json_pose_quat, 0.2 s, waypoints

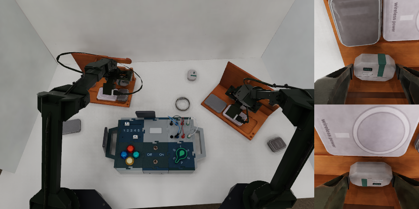R 421 -397 36, 27 -34 -90, 70 71 -5, 60. L 566 173 45, 27 -9 -96, 23 97 -3, 61. Camera -3 -1 871, 46 0 -89, -3 -100 -2
{"right": {"position": [0.421, -0.397, 0.036], "rotation": [0.193, 0.367, 0.904, -0.107], "gripper": 0.060}, "left": {"position": [0.566, 0.173, 0.045], "rotation": [0.140, 0.112, 0.983, -0.031], "gripper": 0.061}}

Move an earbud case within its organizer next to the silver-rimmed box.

{"right": {"position": [0.425, -0.398, 0.041], "rotation": [0.200, 0.368, 0.902, -0.104], "gripper": 0.048}, "left": {"position": [0.566, 0.173, 0.042], "rotation": [0.140, 0.110, 0.984, -0.031], "gripper": 0.048}}
